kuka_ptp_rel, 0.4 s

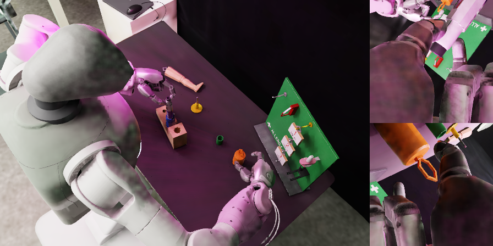R joints 36 -68 29 76 -77 -7 23, 462 -319 82, 16 69 -70, -98 22 -1, 63, tips -57 -60 202, -53 -135 201, -26 -78 97, -6 -81 91, 13 -87 80. L joints 52 -61 12 129 -88 -18 -32, 356 17 212, 6 -71 -70, 100 10 -1, 16, tips -47 86 190, -48 112 192, -28 80 95, -8 83 91, 11 89 81. Camera -20 -527 1156, 33 39 -86, 77 -64 0

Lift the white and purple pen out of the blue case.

R: GRIP(65.5)
L: PTP_REL {A1 0.62, A2 -0.46, A3 0.60, A4 0.82, A5 0.88, A6 0.62, A7 -0.49}
L: GRIP(0.0)
